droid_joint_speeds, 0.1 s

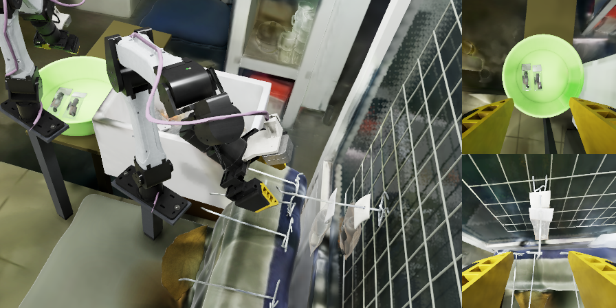R joints -114 72 89 -57 -37 -25, -36 -549 707, 30 -80 -51, -94 -34 -2, 79. L joints 36 91 38 -11 4 8, 275 404 349, 41 19 -89, 43 -90 0, 80. Camera -490 -666 1300, 59 28 -76, 54 -83 12

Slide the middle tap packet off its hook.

[0.21, 0.13, 0.03, 0.21, 0.24, 0.19, 0.16, 0.00, 0.00, 0.00, 0.00, 0.00, 0.00, 0.15]
